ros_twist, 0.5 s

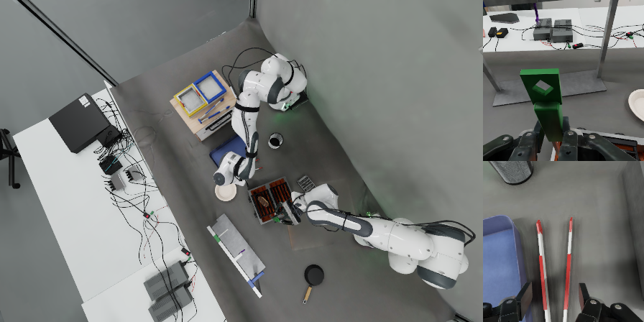R 460 -201 71, -43 0 -90, 14 99 -6, 56. L 456 125 238, 79 3 -61, 3 -100 -2, 20. Camera 563 -58 1479, -8 -15 -99, -86 50 0

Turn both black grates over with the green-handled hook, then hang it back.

right_twist: {linear: {x: 0.011, y: -0.002, z: 0.004}, angular: {x: -0.02, y: 0.01, z: -0.02}}
right_gripper: {position: 0.056}
left_twist: {linear: {x: -0.103, y: 0.010, z: -0.013}, angular: {x: 0.01, y: -0.02, z: -0.15}}
left_gripper: {position: 0.000}
